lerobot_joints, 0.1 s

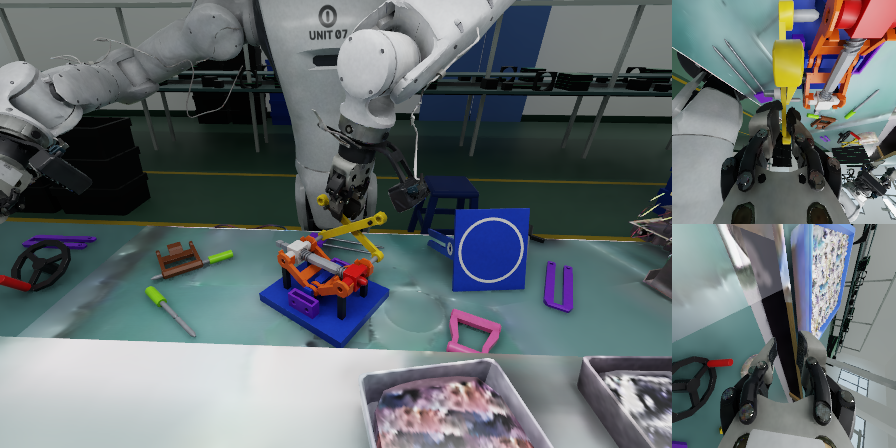R joints -112 -24 115 -108 -98 -31 14, 474 -484 178, 83 2 -56, 55 -15 82, 27. L joints 153 71 -145 -98 -154 45 24, 339 25 136, -15 -21 -97, 80 -60 0, 6. Camera 844 18 394, -87 0 -49, 0 100 0
{"right_j1.pos": -111.5, "right_j2.pos": -23.9, "right_j3.pos": 115.0, "right_j4.pos": -107.8, "right_j5.pos": -97.8, "right_j6.pos": -31.5, "right_j7.pos": 14.1, "right_grip.pos": 23, "left_j1.pos": 152.8, "left_j2.pos": 70.9, "left_j3.pos": -144.8, "left_j4.pos": -98.4, "left_j5.pos": -154.5, "left_j6.pos": 45.5, "left_j7.pos": 23.9, "left_grip.pos": 5}

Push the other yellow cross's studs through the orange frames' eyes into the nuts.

{"right_j1.pos": -111.7, "right_j2.pos": -26.6, "right_j3.pos": 117.2, "right_j4.pos": -106.9, "right_j5.pos": -95.6, "right_j6.pos": -31.5, "right_j7.pos": 16.1, "right_grip.pos": 23, "left_j1.pos": 151.3, "left_j2.pos": 72.0, "left_j3.pos": -142.9, "left_j4.pos": -98.4, "left_j5.pos": -154.6, "left_j6.pos": 44.7, "left_j7.pos": 21.5, "left_grip.pos": 0}
